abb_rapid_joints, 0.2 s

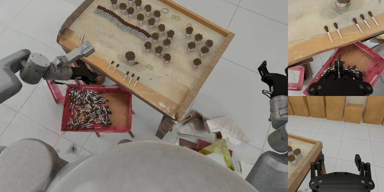R joints 11 11 0 -116 9 53 7, 568 -231 199, 95 15 -27, 16 -99 1, 69. L joints -82 106 105 -118 -67 33 -20, 338 372 42, 48 -33 -81, -49 -87 6, 2. Camera 114 41 791, 29 13 -95, 42 -91 0
T_ROB_R: MoveAbsJ [11.4,11.2,0.2,-116.0,9.3,52.7,7.3], vmax, fine, tool0;
T_ROB_R: g_MoveTo 69.4;
T_ROB_L: MoveAbsJ [-81.5,106.3,105.1,-118.2,-67.0,32.6,-19.7], vmax, fine, tool0;
T_ROB_L: g_MoveTo 1.9;

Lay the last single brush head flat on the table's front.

T_ROB_L: MoveAbsJ [-84.8,102.6,105.5,-122.9,-82.2,38.1,-0.4], vmax, fine, tool0;
T_ROB_L: g_MoveTo 0.0;
